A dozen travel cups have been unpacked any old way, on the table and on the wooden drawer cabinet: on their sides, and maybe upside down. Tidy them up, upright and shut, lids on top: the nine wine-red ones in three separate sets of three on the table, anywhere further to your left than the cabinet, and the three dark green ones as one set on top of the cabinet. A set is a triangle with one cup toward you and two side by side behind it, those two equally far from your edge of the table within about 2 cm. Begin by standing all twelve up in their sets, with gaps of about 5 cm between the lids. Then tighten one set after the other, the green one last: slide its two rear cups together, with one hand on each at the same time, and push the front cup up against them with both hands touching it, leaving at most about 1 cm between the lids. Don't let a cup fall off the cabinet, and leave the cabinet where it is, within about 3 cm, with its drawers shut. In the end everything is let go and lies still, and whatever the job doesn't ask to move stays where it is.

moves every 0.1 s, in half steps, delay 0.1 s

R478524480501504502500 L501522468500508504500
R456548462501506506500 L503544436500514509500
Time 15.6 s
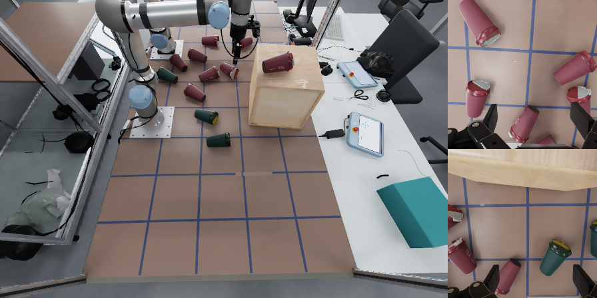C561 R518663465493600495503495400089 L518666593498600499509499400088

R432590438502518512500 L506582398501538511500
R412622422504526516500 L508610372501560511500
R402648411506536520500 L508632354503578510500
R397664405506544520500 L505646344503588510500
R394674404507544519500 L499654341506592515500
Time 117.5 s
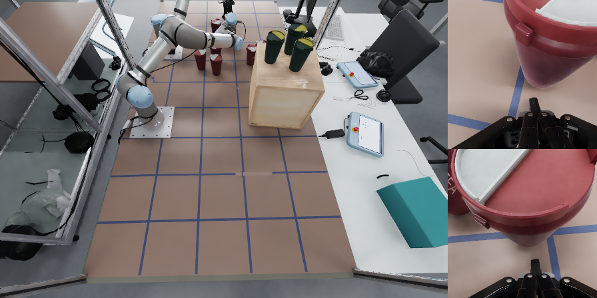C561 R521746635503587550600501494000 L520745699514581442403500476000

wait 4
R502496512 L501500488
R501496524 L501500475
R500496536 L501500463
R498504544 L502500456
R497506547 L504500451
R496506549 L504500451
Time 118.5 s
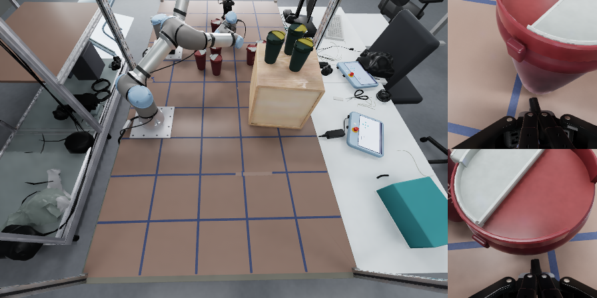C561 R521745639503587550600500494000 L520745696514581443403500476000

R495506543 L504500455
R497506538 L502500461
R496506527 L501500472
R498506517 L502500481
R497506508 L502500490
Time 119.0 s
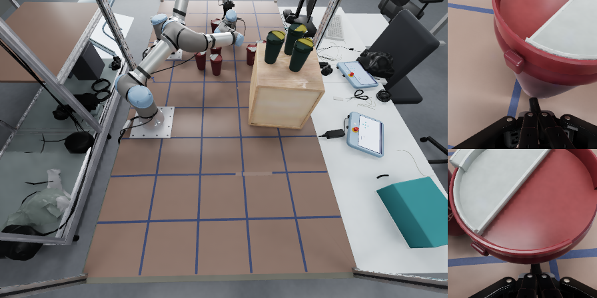C561 R521745644503587550600500494000 L520745690514581443403500476000

R498506501 L501500497
R497504499 L486486525497500499500
R499504498 L468470551495500498500
R482484478500498500500 L420464550482496496500
R466466457 L375462542471494492500
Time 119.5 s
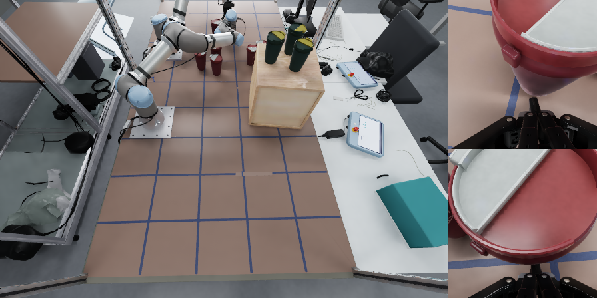C561 R521745645503587550600501494000 L519745690514580442403500476000

R411452463502500499500 L336474506476484492500
R361440475504504498500 L310486472481476494500
R323452510504512498500 L310496436491462496500
R298468541506520499500 L319502411499452498500
R310494560504520498500 L348512398503450501500
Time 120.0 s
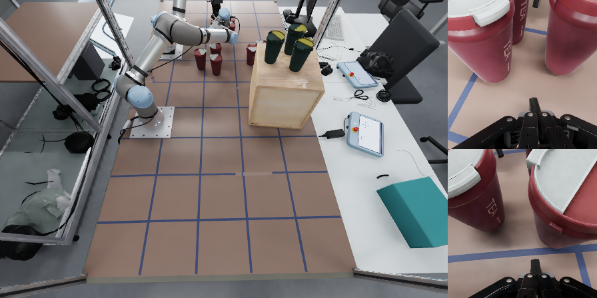C561 R506740642503586550600500492000 L495741691523573436406500467000

R326516569500520500500 L377518392503448501500
R369534565498516501500 L420528402503458501500
R405546560498510501500 L453536414503468501500
R443544543498506501500 L478530439500480500500
R467530528 L490522463500488500500
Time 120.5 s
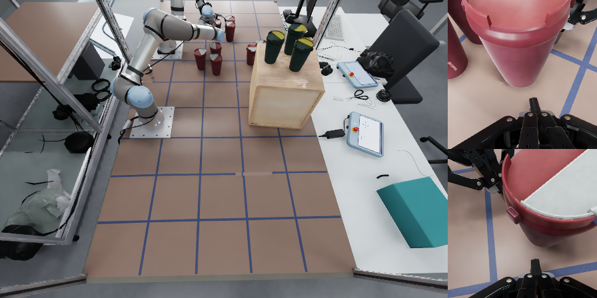C561 R483742652508586550599501483000 L478743676537574444416501446000

R485518515 L494512480500494500500
R492508506 L498506492
R497504504
hold
hold
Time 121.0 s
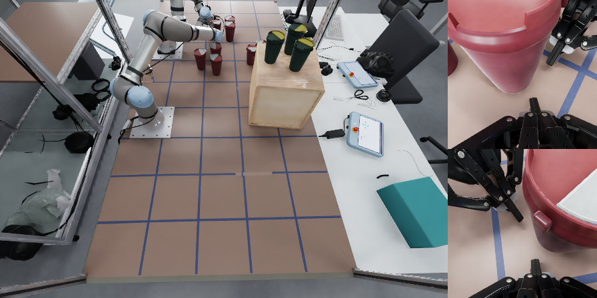C561 R480745654508587549598501482000 L477746672539574445418501443000

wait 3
R513498503 L512500501
R523498506 L522500500
R534498509 L536500500
R542500512 L544500498
R545500513 L548500498
R546502515 L550500497
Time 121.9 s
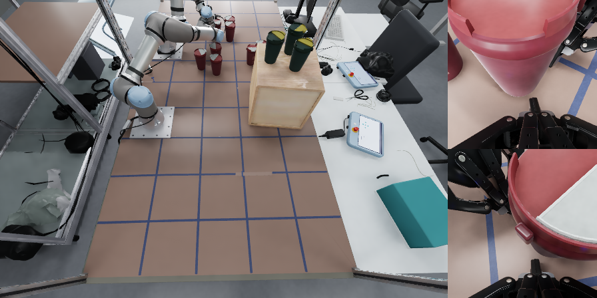C561 R483745656509586550598500482000 L481746672539574445418501443000

R548502514 L550500497
R548502514 L550500497
R542500512 L544500498
R537500510 L539500498
R526500507 L528500497
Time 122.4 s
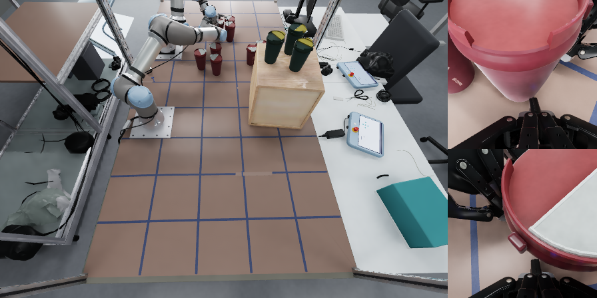C561 R490745658509586550598500482000 L488746672539574445418501443000

R516500505 L517500498
R508500503 L508500498
R502502499 L502500499
R494482467
R488462434
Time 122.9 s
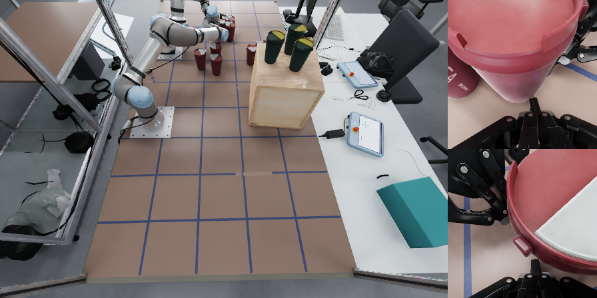C561 R492745659508586550598500482000 L490746672539574445418501443000

R482432390 L477488507503502501500
R478404356500502500500 L455478517505504504500
R476390328 L418470477510512506500
R475382312 L392464434514520511500
R477378303500504500500 L393468375513526507500
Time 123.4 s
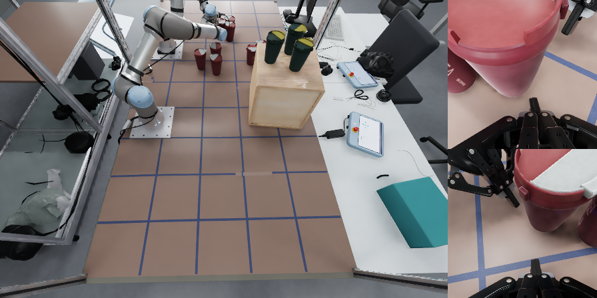C561 R490737645508587549598501482000 L487744673538575446417501444000

R480378296499506498500 L402474328508530507500
R486380294499508498500 L445478294501528502500
R491382291500510500500 L487482275496526500500
R497390285500510500500 L531486268495526498500
R503400283500512500500 L564488267497526499500
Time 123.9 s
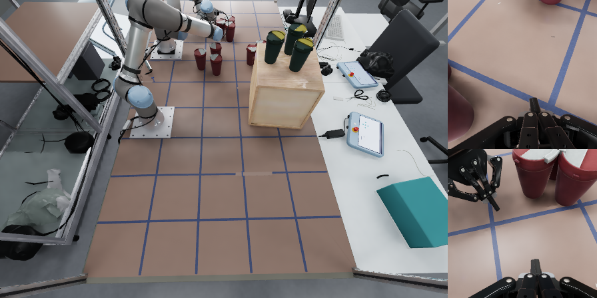C561 R487718613510587549598500479000 L475739648527578444410500456000

R503418275500512500500 L579498274502528499500
R503434271502512499500 L585506281505530502500
R496458266502510499500 L576520303508526503500
R491474264504510498500 L567530321508524503500
R484496265504510498500 L551540354508518503500
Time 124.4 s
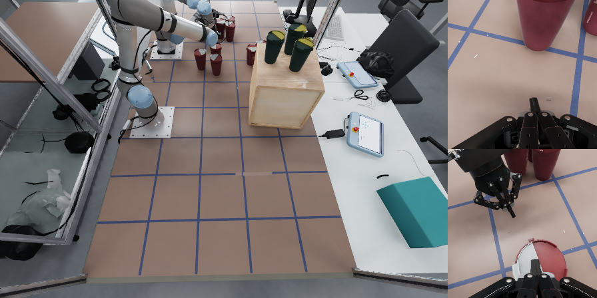C561 R488706579513587548596500473000 L486739615519579442405501469000

R478512266506510499500 L537546384505512502500
R475538272506510499500 L522536421503508501500
R472560276508510498500 L513526451
R490598302510500497500 L506516472
R508628327512490496500 L502508486
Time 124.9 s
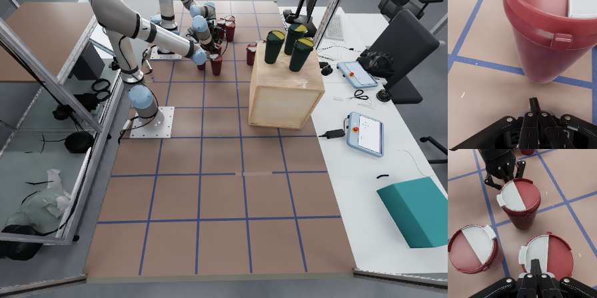C561 R486709544516585550595500468000 L492745600515581443403501476000

R530654383512480496500 L500504491
R546668431512474496500 L500502496
R547662482510476497500
R543650518508478498500
R533622537504486500500
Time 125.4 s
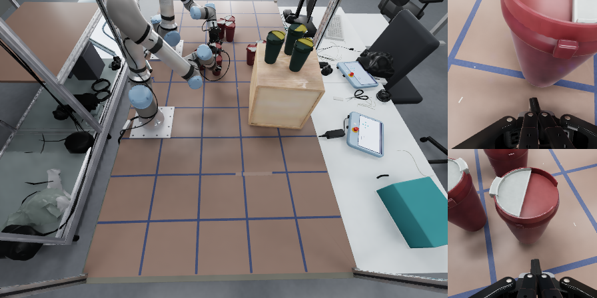C561 R490728528514582555597500476000 L492745598515581443403501476000

R525598548504490498500
R515566537
R508542528
R504522516
R502510508
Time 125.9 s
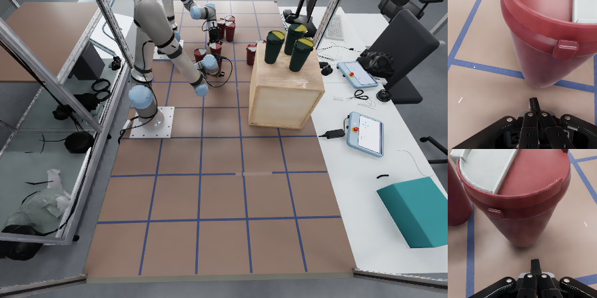C561 R494745533511581558598500482000 L492745598514581443403500476000

R500504504
hold
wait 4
R501500511 L499500489
R500500522 L499500476
R500500534 L500500466
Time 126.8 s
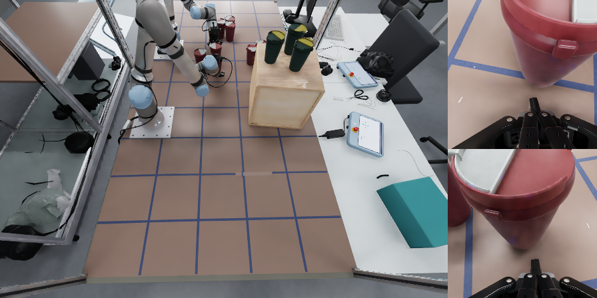C561 R494746535511581558598500482000 L492745598514581443403500476000

R501500540 L500500457
R501500545 L502500452
R500500547 L501500450
R500502543 L501500454
R501502538 L500500462
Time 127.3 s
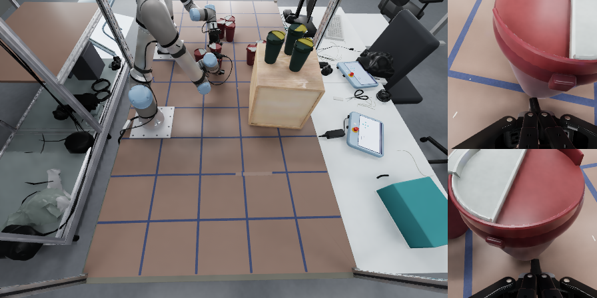C561 R494745541511581558598500482000 L492745592515581443403501476000

R500502527 L500502473
R501500515 L500502482
R501500506 L500502491
R500500500 L499502498
R487490480 L483490515496504500500
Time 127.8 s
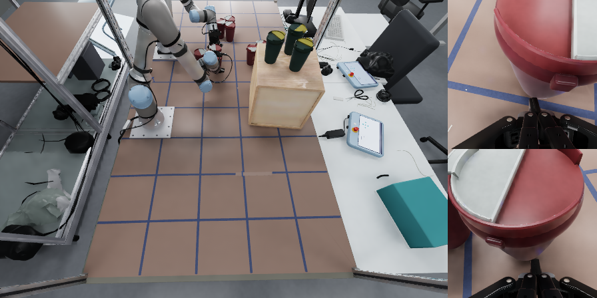C561 R494746544511581558598500482000 L492745589515581443403501476000

R474478459503500501500 L468478534493508499500
R433470462504502500500 L427472529478520496500
R396466473509504500500 L392470518462532492500
R355474498508508498500 L358478490445530490500
R328482519508512498500 L334484466432526490500
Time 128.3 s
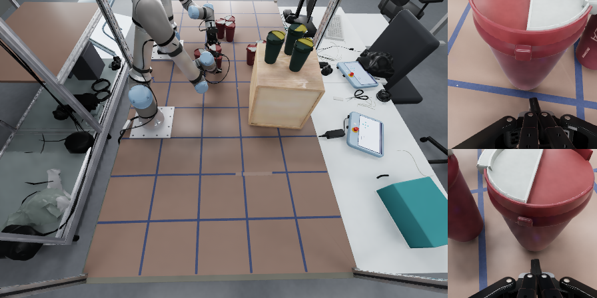C561 R489743541511580559598500482000 L487743592512578438402500481000

R318494535508516498500 L332496440436530493500
R321502545508518498500 L337506420442534496500
R344510551510516497500 L360514408451526496500
R365518556510514497500 L379520405456516498500
R403526557510510497500 L411522411465506498500
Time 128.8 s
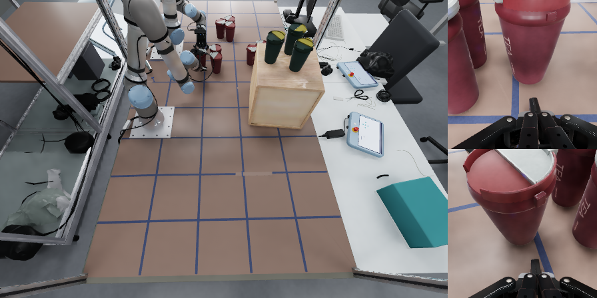C561 R462742546516577562597500474000 L461743584501553415400500499000

R435530556508508498500 L437522418472498499500
R463526542504506500500 L463516441482496500500
R481518528 L479510459489496501500
R490510516 L488506477
R495506507 L494504489
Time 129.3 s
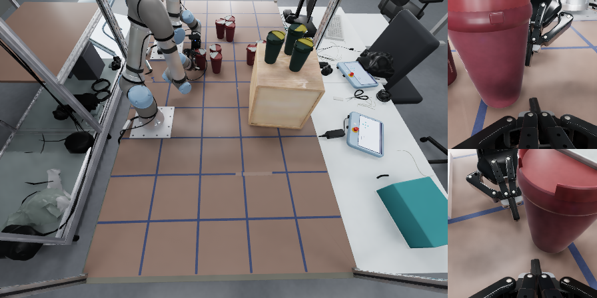C561 R452745553519575564596500471000 L452746573500542409400501500000

R499504503 L497502495
hold
hold
hold
hold
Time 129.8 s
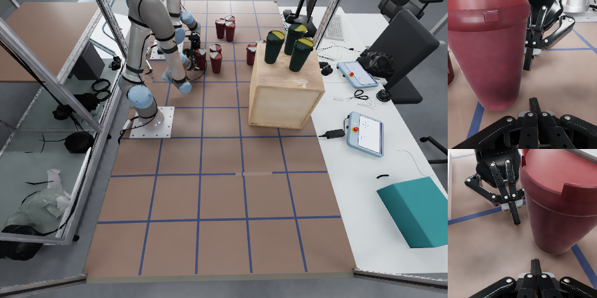C561 R452746554520575564595501470000 L451746572500541409400500500000

hold
R511498503 L512500501
R522498507 L524500499
R532500510 L535500498
R540500513 L543500496
R543500514 L547500496
R545500513 L547500496
R546500515 L550500497
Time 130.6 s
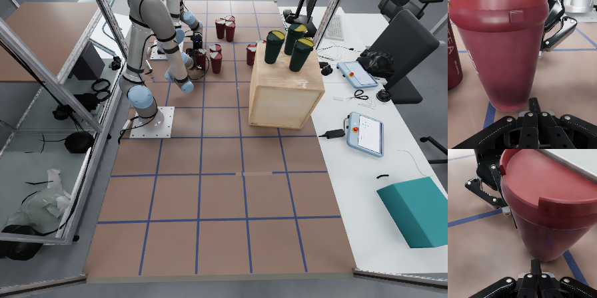C561 R456746556520574564595500470000 L455746572500541409400500499000

R548500514 L550500497
R542500512 L544500498
R537500510 L538498496
R524500508 L526498498
R515500503 L517500498
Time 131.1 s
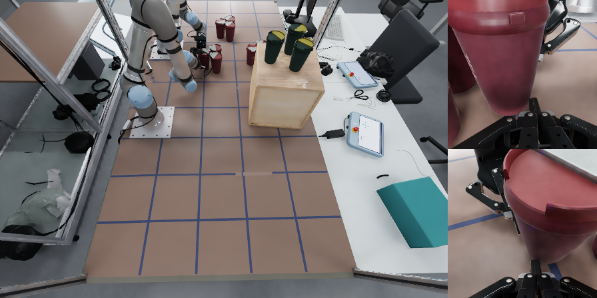C561 R463746558520575564595500470000 L463746571500541409400500499000

R505500502 L509500500
L503500501
R497480463 L504488538
R494460427 L506478578
R513422385504500498500 L527444614504496498500
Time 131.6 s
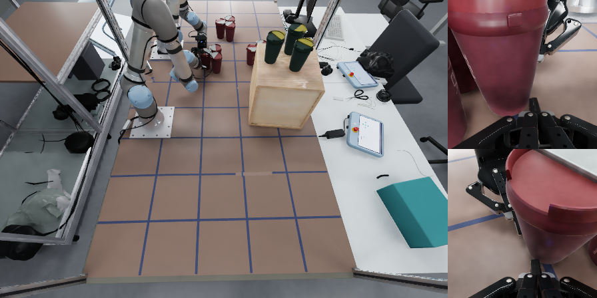C561 R464745557520575564595500470000 L464746572500540409400500499000

R534392356 L549412639508492498500
R560368345505502497500 L580376630512486498500
R579354344506502499500 L603348613516480501500
R596346349506504499500 L624330578519476502500
R605342356508506498500 L638320550521474502500
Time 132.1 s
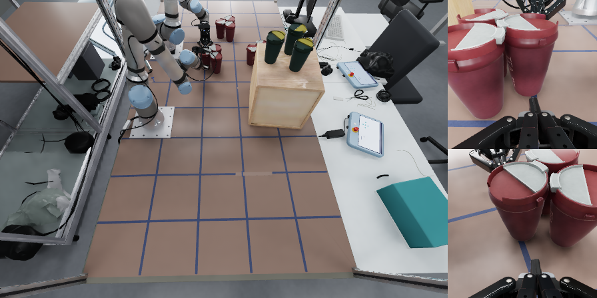C561 R471729537521573565595500470000 L473733590505544411400501494000

R614336363506506499500 L651320514521472502500
R618330367505506497500 L659322490523472501500
R620326371505508497500 L668332463524472503500
R621322372504508498500 L673342442524474503500
R621320372502510499500 L673352422522474504500
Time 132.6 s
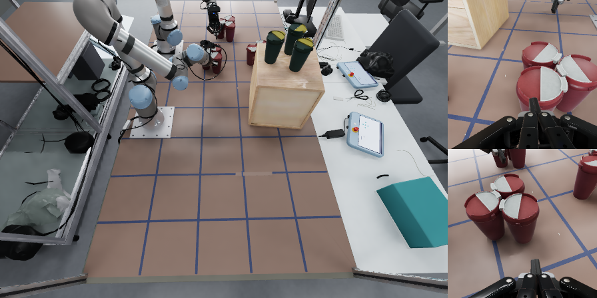C561 R487708518523571566594501467000 L493710593516554417402500482000

R621320372502510499500 L674358406521476505500
R622326365500510500500 L672360393515480503500
R622332358498510501500 L668360386513482503500
R628348346498506501500 L665362379508484503500
R632362337496504502500 L662362374505486502500
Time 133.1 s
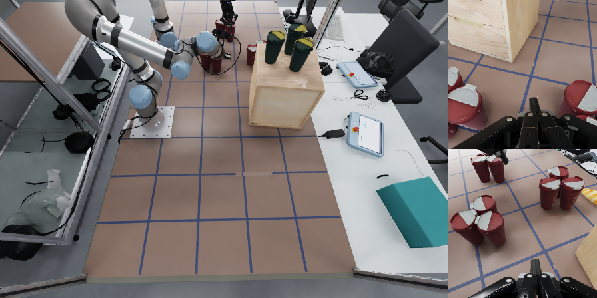C561 R506682499526571565593500462000 L519689581524563426405500470000

R643386332 L662374365504488500500
R655404330496498502500 L664384359504490500500
R671428338 L665404349505490502500
R685444344496494502500 L666420342505490502500
R699462359496494502500 L668436337508490503500
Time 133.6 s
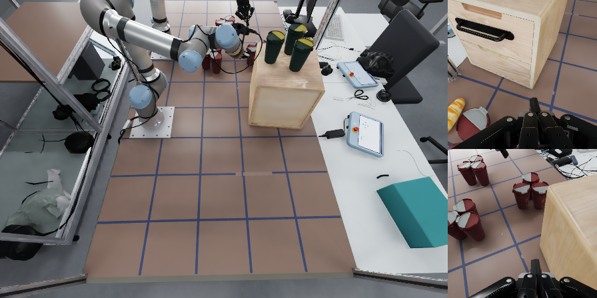C561 R530663472526572564592500461000 L547668560528566430407500463000

R709474369496492502500 L668450332508490503500
R719488383496492502500 L668462328509490504500
R724496393498490501500 L667472326511490503500
R722504406498490501500 L661482329511490503500
R718510417498490501500 L654492333512490505500
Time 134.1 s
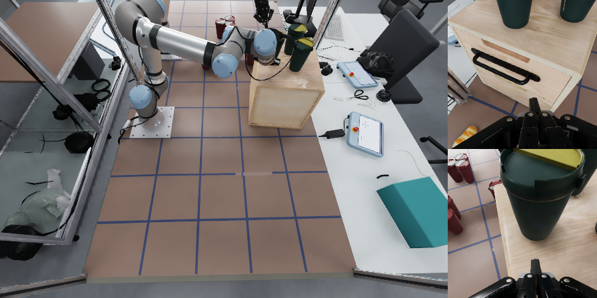C561 R559658455524574563594501465000 L570661538530569434409500459000

R698516434498492501500 L636500349509490504500
R678522448498492501500 L619508364509490504500
R645526472498494501500 L595514388506492503500
R618530489 L576520407505494502500
R578526498 L550518436
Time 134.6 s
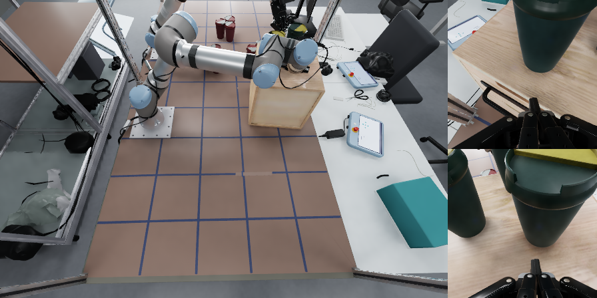C561 R591661444520574564595501469000 L592661514532573440411501454000

R548518502 L529514460
R524512503 L516508478
R513506503 L506504490
R505502502 L502502495
L501502497
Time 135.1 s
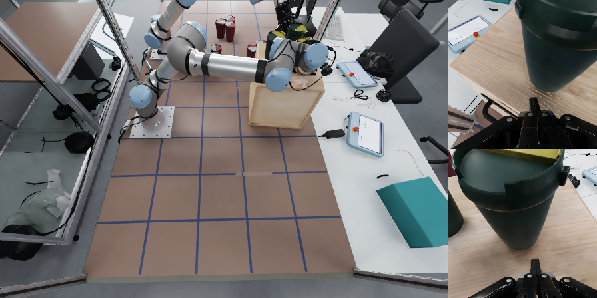C561 R599663443520575564595501470000 L597663508532574441412501453000

hold
hold
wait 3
R499500512 L501500488
R499500523 L501500479
R500500534 L501500468
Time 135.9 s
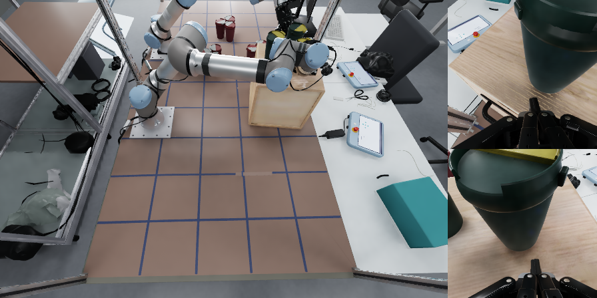C561 R599663444519575564595501470000 L597663507532574441412501453000

R500498543 L502500461
R500496547 L502500456
R500498547 L501500454
R500498543 L501500459
R500498538 L500500464
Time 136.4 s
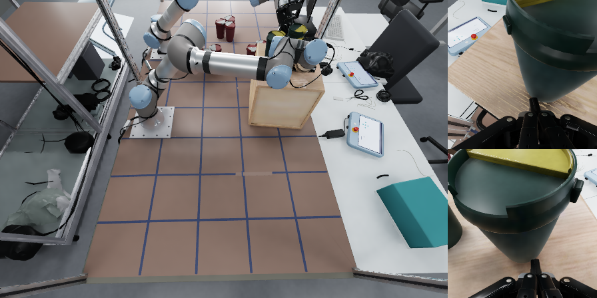C561 R599664450519575564595501470000 L597663501532574441412501453000

R499496528 L501500475
R499496516 L501500484
R499496507 L501500493
R498496501 L499500498
R483486484 L480488522498502501500
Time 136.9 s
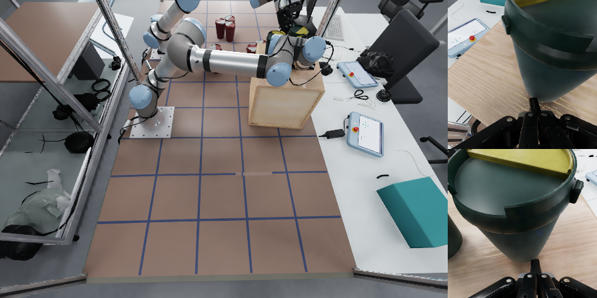C561 R599664454519575564595501470000 L598663498532574441412501453000

R466476468 L458478542498504501500
R421466473497506499500 L414468538496508500500
R381460483494510501500 L378458529492512497500
R344466504494514501500 L342462498494506497500
R317472520494518501500 L318466475496502497500
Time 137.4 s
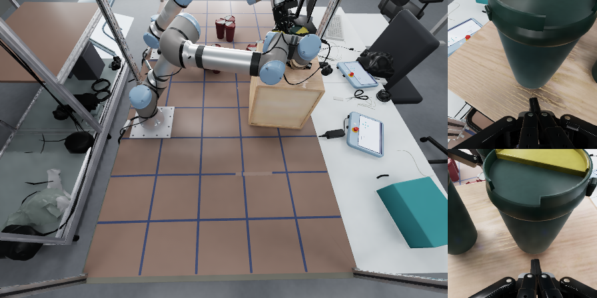C561 R594661451520575563595501469000 L591661501531574440411500455000

R312486532496520500500 L319482445502496499500
R313496538497520499500 L326496421508492503500
R339512550501516497500 L355512411506492503500
R364524559505510497500 L379524405505494502500
R408534561505504497500 L415530413
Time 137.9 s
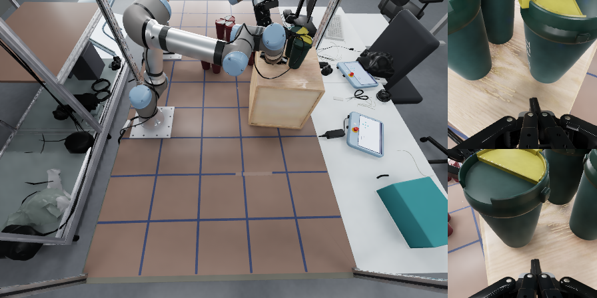C561 R565658456526576559592500460000 L564658493531574440411500454000

R444540561507500496500 L443534424
R470532547 L466526448
R485522532 L481518467
R494512519 L491514482
R496504509 L495508491
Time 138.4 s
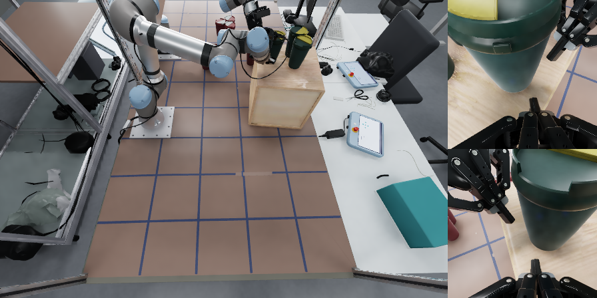C561 R556663463527575561591500459000 L556662483532575441412501453000

R497500504 L498504496
hold
R501496497
R501496497
R503498496
R503498496
R503498496
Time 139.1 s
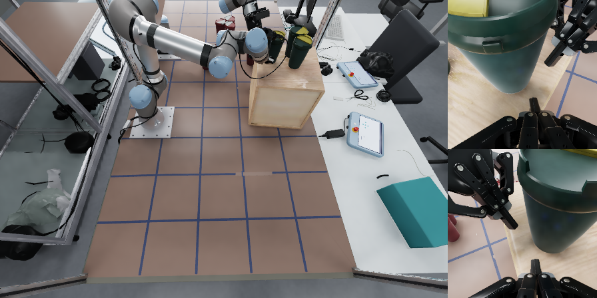C561 R556664465527574562591500459000 L555663482532575442412501453000

hold
hold
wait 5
R509500504 L511500499
R519500506 L520500499
R530500509 L530500498
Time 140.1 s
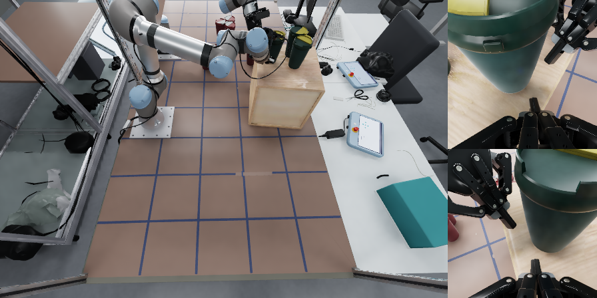C561 R556664464527574561591500459000 L555663482532575442412501453000

R538498512 L537500497
R540498513 L540500495497500499500
R543498514 L543500496
R543498514 L543500496
R543498514 L543500496
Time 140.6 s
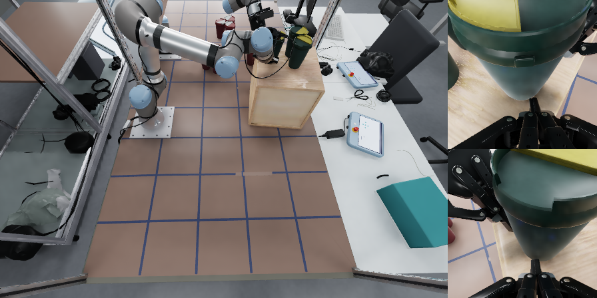C561 R561664466527574561591500459000 L561663482532574441412500453000

R543498514 L543500496
R543498514 L543500496
R538498512 L538500496
R532498510 L534502496
R522498509 L523502497
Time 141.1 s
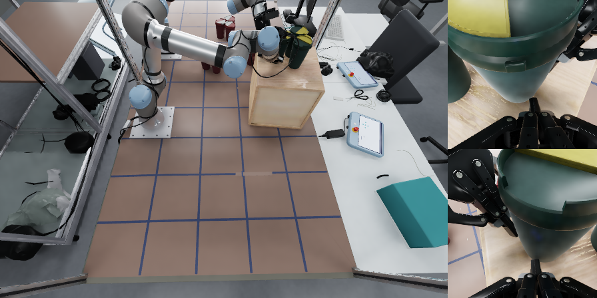C561 R568664467527574561591500459000 L567663481532574441412500453000

R514498506 L515502499
R506498503 L506500499
R501498502 L502500499
R490484485 L488486515
R479470468 L477472530
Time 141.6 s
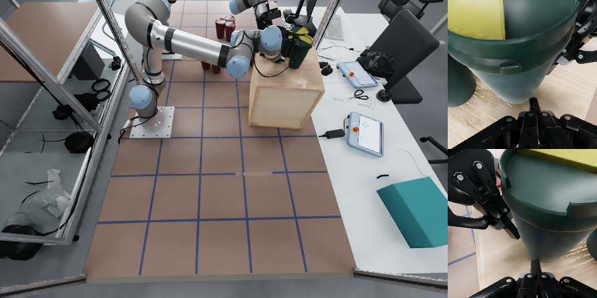C561 R570664468527574561591500459000 L569663481532574441412500453000

R460444440 L456446559
R444418414 L438422581
R436408402500500500540 L431412592500500500540
R433402397500500500540 L427408598500500500540
R438410406500500500540 L431416589500500500540
